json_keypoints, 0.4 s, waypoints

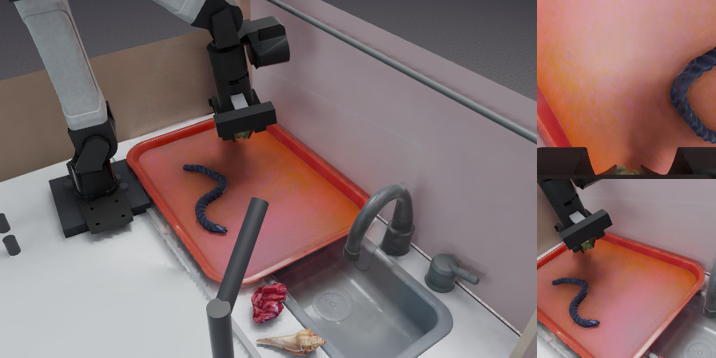R 265 -12 55, 12 -5 -99, -96 24 -13, 22. Camera -44 -704 557, 36 69 -63, 88 -47 0
{"arm": {"points": [249.8, -6.2, 174.0, 285.0, -17.1, 57.8, 244.4, -7.0, 52.3]}}

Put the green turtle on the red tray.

{"arm": {"points": [254.7, 3.7, 151.9, 281.6, -8.1, 34.3, 250.0, 0.8, 30.9]}}
